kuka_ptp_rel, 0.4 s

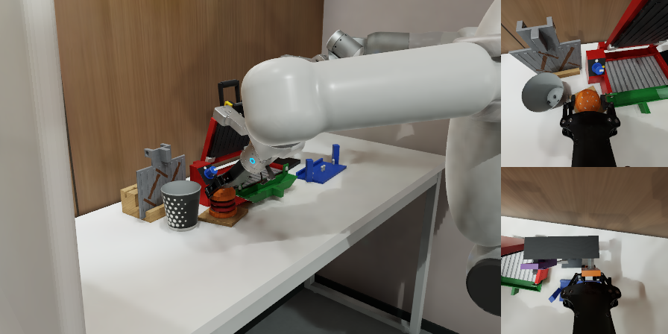R joints 84 36 -84 -62 108 54 -29, 662 -225 138, 53 10 -84, 18 -98 -1, 16. L joints -81 51 105 -103 -108 11 41, 563 189 69, 74 -10 -67, -14 -99 0, 61. Camera -152 909 467, 62 -71 -32, -75 -66 0

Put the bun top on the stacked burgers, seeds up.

R: PTP_REL {A1 1.53, A2 -1.82, A3 -2.91, A4 3.24, A5 -0.37, A6 -0.76, A7 2.72}
R: GRIP(0.0)
L: GRIP(57.8)
